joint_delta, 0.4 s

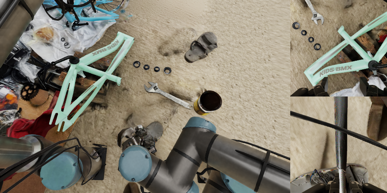R joints 149 -106 139 -123 -90 29, 48 32 103, -1 -1 -100, -50 87 0, 15. L joints 70 -85 78 -84 -90 -53, 542 241 381, 0 0 -100, -54 84 0, 64. Camera 86 7 762, 33 2 -94, 2 -100 -1

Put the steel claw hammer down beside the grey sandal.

R429625415468513600485 L500500500500500500499
